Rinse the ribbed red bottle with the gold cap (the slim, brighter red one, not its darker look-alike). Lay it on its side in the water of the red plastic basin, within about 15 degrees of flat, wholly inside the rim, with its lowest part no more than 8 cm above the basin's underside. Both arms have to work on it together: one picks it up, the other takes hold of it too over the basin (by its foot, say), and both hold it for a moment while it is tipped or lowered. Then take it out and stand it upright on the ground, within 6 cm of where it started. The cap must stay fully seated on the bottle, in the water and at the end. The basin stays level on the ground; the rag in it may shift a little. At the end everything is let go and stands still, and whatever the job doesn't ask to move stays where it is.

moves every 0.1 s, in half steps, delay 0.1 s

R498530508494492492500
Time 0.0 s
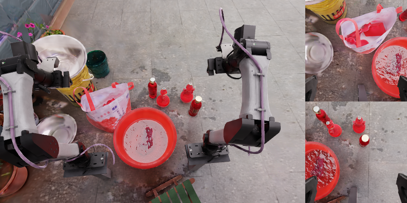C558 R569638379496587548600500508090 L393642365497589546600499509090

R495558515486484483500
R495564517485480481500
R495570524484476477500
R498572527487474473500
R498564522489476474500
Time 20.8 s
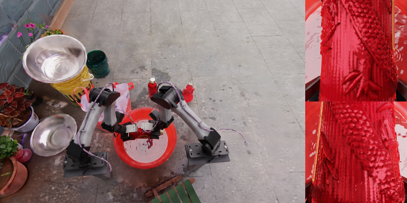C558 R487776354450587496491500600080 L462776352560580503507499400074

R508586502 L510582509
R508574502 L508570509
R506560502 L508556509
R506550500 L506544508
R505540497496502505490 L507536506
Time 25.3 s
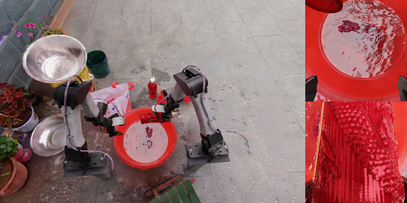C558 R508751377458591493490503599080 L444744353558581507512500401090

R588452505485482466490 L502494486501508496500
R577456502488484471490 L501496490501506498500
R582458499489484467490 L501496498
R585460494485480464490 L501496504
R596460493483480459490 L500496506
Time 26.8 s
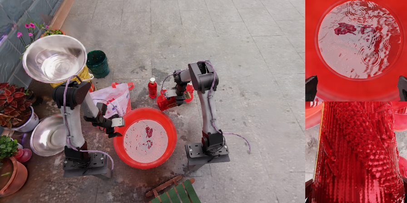C558 R540744406500600501486499599080 L444743352560580505508500400090

R615500465473482442490
R617502466474480438490
R621504463473480436490
R608502459471480442490
R615504463473482436490
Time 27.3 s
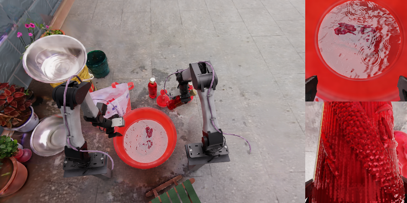C558 R554748412522598504484500599080 L444743352560580505508500400090

R622504467475482430490
R606496467474482438490
R612500468476482432490
R617500470475482428490
R622508475478482418490
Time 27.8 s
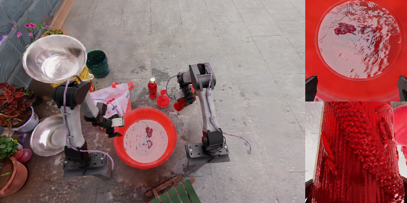C558 R565754416541591507483501598080 L444743352560580504508499400090

R626512475477482414490
R626512470477484410490
R621508471478484406490
R612508473478486404490
R604506474479486402490
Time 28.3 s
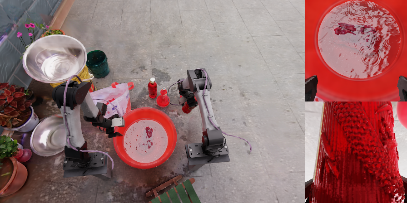C558 R579771418567573512481502598080 L444743352560580504508499400090

R589494474479488410490
R576480470476490420490
R565466469472490431490
R558458473473492438490
R551462467470494445490
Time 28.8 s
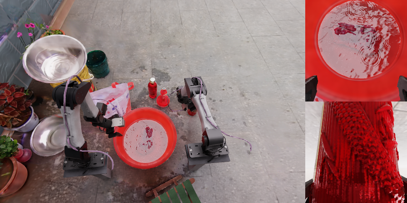C558 R584779420577561516480501598080 L444743352560580504508499400090

R550466458467494449490
R541476454469496457490
R536484450470496466490
R532490449471498471490
R530496446471498473490
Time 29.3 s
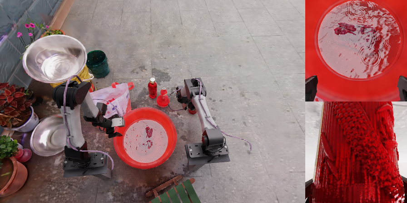C558 R584779422579558517479500598080 L444743352560580504508499400090

R528500448473498478490
R525506449475498480490
R523512450476498482490
R521516450477498485490
R521514450477498485490
R521514450477498485490
R524514449477500485490
R524514449477500485490
R524514449478500483490
R524514449478500483490
R521514450477500485490
R521514450477500485490
R512514437464496481514
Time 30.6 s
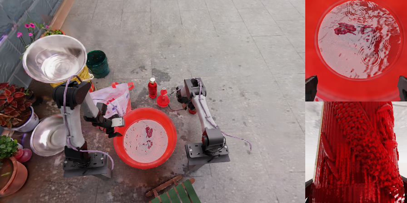C558 R584779422579558517479500598080 L444743352560580504508499400090

R504516424449492475511
R506514423449494475510
R512504418449494475500
R506492423453492476500
R503486432457490475500
